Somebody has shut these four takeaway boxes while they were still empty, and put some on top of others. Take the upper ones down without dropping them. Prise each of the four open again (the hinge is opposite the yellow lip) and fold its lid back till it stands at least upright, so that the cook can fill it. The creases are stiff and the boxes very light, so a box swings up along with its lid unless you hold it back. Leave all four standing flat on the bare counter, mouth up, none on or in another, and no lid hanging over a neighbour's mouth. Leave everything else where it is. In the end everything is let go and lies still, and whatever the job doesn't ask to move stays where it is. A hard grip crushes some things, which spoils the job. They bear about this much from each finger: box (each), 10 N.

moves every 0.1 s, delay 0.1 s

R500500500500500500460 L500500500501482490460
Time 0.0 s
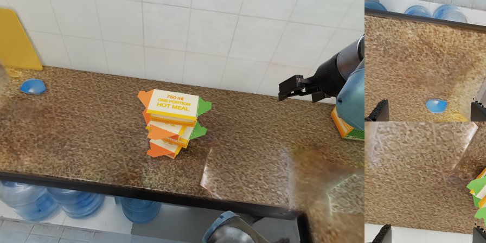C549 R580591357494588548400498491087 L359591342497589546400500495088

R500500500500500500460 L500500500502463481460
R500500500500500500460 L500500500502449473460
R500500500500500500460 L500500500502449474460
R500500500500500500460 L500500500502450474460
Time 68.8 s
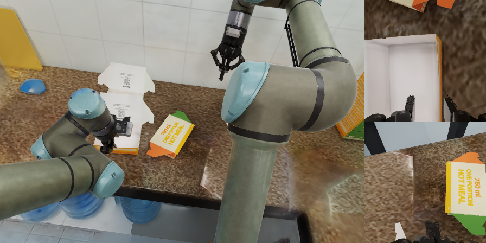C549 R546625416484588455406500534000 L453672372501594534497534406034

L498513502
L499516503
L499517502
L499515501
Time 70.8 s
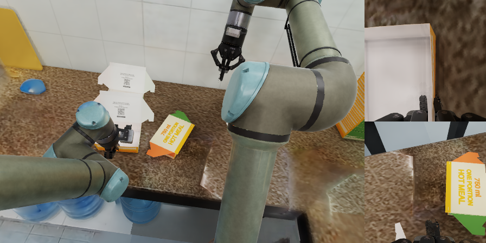C549 R546625416484588455406500534000 L452684375501594533497533406008

L500479500
L500483500
L501493501
hold
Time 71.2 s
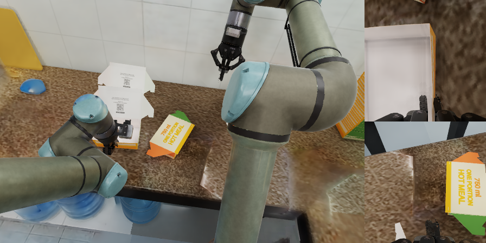C549 R546625416484588455406500534000 L452678375501594533497533406008

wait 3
L482500496
L443502484
L409503470
L418503469
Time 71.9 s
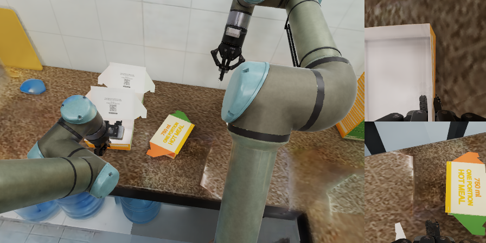C549 R546625416484588455406500534000 L435679370501594533497533406008

L457501482
L489500494
hold
hold
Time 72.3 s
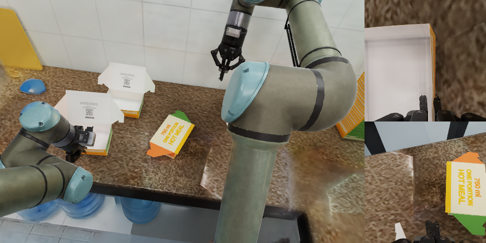C549 R546625416484588455406500534000 L425679366501594533497533406008

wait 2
L500507499
L500512500
L500513500
L500510500
L500509500
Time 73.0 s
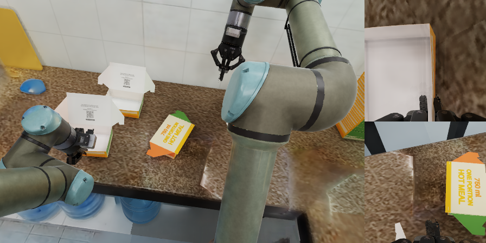C549 R546625416484588455406500534000 L425683366501594533497533406008

L500507500
L500504500
L500502500500500500518
L500502500500500500518
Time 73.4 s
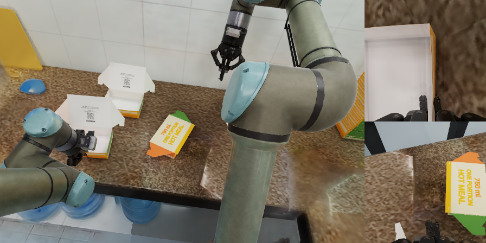C549 R546625416484588455406500534000 L425685366501594533497533406008

L500499499500500500517
L500496498
L500474491
L500454484
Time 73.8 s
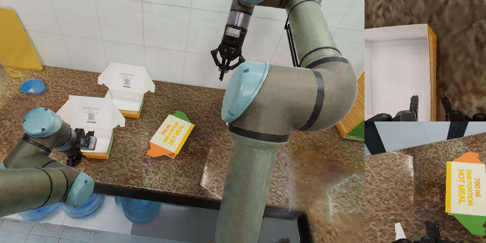C549 R546625416484588455406500534000 L424683365501594533497533406026

L500437488501500500475
L501435496501500500475
L501458502500500500476
L501481501500500500493
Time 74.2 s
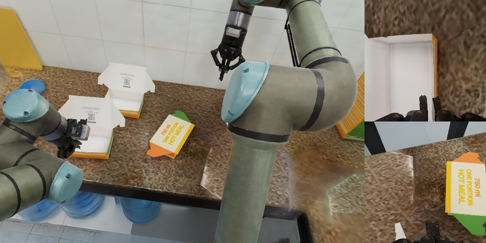C549 R546625416484588455406500534000 L424661362501594534497534406001

hold
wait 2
L504500503499501500500
L517499512497504498500
L536499524493508495500
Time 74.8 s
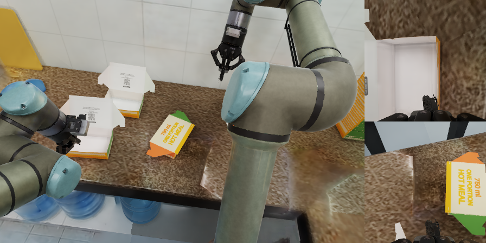C549 R546625416484588455406500534000 L426661363502595532496532405001

L555500535489512492500
L569502542486515490500
L578506547484517488500
L584509549484517487500
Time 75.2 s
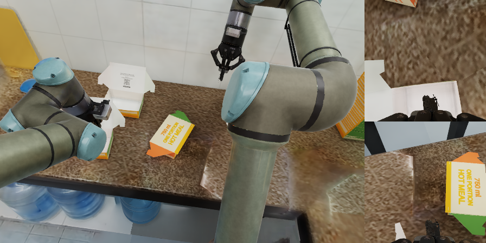C549 R546625416484588455406500534000 L450661377517597515482518403001

L584514547484517486500
L580516544486515485500
L572518539487513485500
L561517532489511487500
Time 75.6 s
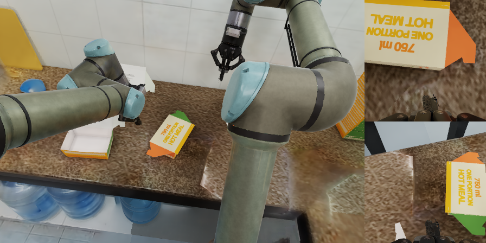C549 R546625416484588455406500534000 L480666393535593491466504406001

L547514523491509490500
L529510514495505494500
L513505506498502497500
L503502501
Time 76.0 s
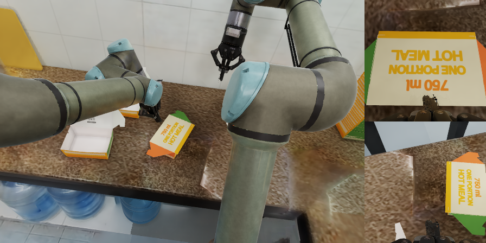C549 R546625416484588455406500534000 L492670399543588481458500409001

hold
hold
hold
R500501500501500501500
R501503500501501502500
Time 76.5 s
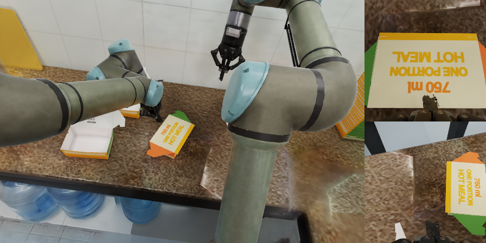C549 R547625416484588456406500534000 L493670399543588481458500409001

R503506500502502504500
R506510499503503505500
R507514498505504506500
R508517496506504508500
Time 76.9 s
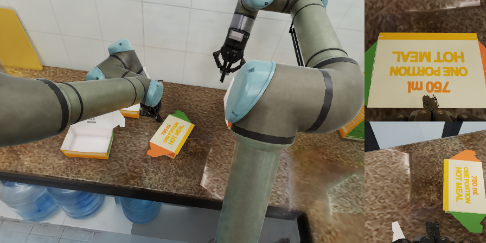C549 R548629416478589460407494537000 L493670399543588481458500409001

R509519494507505509500
R510521491508505510500
R510524488509506510500
R509526485510506511500
